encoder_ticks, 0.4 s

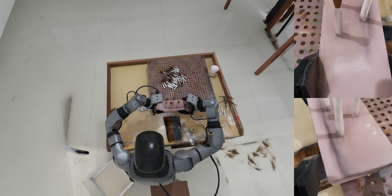R joints -51 -71 18 16 41 26 82, 314 -174 100, 20 80 -56, 96 -26 -3, 73. L joints -90 40 -48 5 -53 58 -45, 307 -61 103, 4 -79 -61, -100 -8 3, 66. Camera -31 12 951, 42 2 -91, 1 -100 -1
1465,1235,2257,2226,2509,2342,2983,73,1022,2498,1505,2104,1443,2711,1541,66

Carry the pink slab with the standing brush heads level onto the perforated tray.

1360,1292,2302,2469,2434,2216,3092,63,975,2399,1471,2250,1497,2657,1519,55
